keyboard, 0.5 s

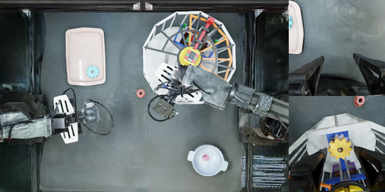R 108 753 20, -4 100 -6, -82 0 58, 52. L -237 803 -91, 10 99 2, 23 0 -97, 60. Camera 897, 1 100 -3, 100 -1 0

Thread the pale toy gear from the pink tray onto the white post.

R> w1 z10
